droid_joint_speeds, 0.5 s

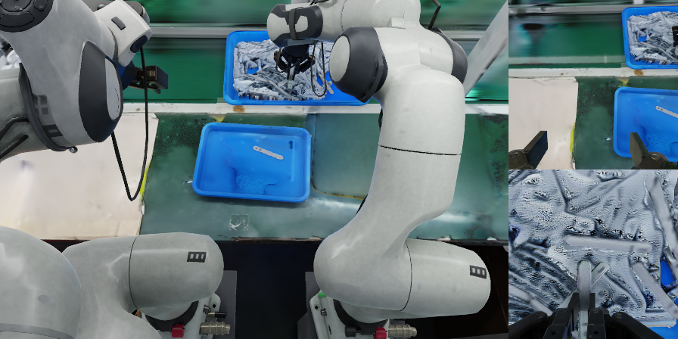R joints -6 52 17 -81 -12 130 18, 714 -87 23, -2 7 -100, -8 -99 -6, 14. L joints 5 -64 6 -163 3 125 8, 344 258 385, 46 1 -89, 0 -100 -1, 88. Camera -119 16 923, 47 1 -88, 1 -100 -1

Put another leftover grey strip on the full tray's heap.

[0.01, 0.02, -0.01, 0.00, 0.00, 0.01, 0.00, 0.70, 0.00, 0.00, 0.00, 0.00, 0.00, 0.00, 0.00, 0.00]
